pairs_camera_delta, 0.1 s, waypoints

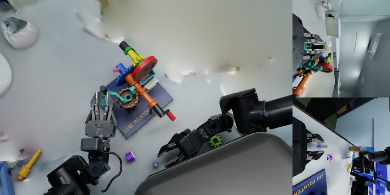R 64 204 797, -70 60 39, -57 -80 20, 32. L -131 -1 727, 1 -98 22, 100 1 -1, 26. Camera 907, 0 -25 -97

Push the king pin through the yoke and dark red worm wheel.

R: position x=+0 y=+0 z=+0 rotation rx=+0.4 ry=-0.2 rz=+0.0 grip=+1 | L: position x=-1 y=+8 z=-2 rotation rx=-0.1 ry=+0.0 rz=-0.1 grip=+1
